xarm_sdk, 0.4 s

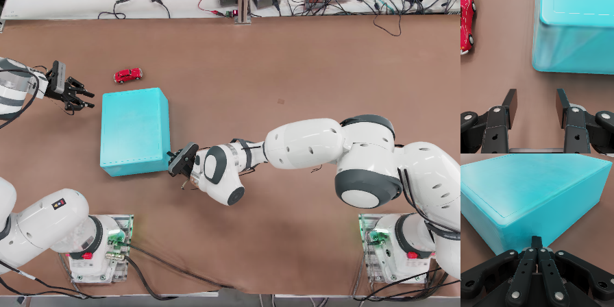R 291 278 58, 54 70 -47, 79 -61 0, 1. L 522 618 64, 8 -59 -80, -99 -15 2, 43. Camera -49 35 1036, 33 2 -94, 0 -100 -2
right.set_servo_cartesian([290.6, 278.1, 58.2, 179.8, -62.2, 52.3])
right.set_gripper_position(6)
left.set_servo_cartesian([522.5, 617.8, 64.1, 178.6, -36.7, -80.5])
left.set_gripper_position(420)

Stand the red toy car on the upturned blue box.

right.set_servo_cartesian([291.5, 255.9, 64.5, 180.3, -61.9, 52.0])
right.set_gripper_position(0)
left.set_servo_cartesian([575.0, 613.8, 109.1, 179.1, -25.3, -77.9])
left.set_gripper_position(724)
